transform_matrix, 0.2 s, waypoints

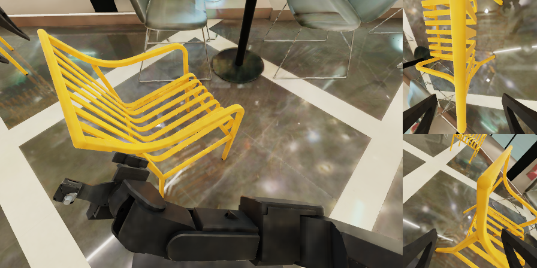R 338 226 758, 60 68 -42, 79 -43 43, 83. L 643 515 844, 19 -37 -91, -51 75 -42, 84. Base. Camera 217 22 1138, 49 0 -87, 0 -100 0
right matrix: -0.115 0.792 0.600 0.338 0.590 -0.431 0.683 0.226 0.799 0.433 -0.417 0.758; gripper: 0.083
left matrix: -0.838 -0.509 0.194 0.643 -0.543 0.754 -0.369 0.515 0.042 -0.415 -0.909 0.844; gripper: 0.084
base: 0.000 0.000 0.000

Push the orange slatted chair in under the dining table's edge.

right gripper: 0.085
left matrix: -0.839 -0.509 0.194 0.643 -0.543 0.754 -0.369 0.515 0.041 -0.415 -0.909 0.844; gripper: 0.085
base: 0.009 0.005 -0.008
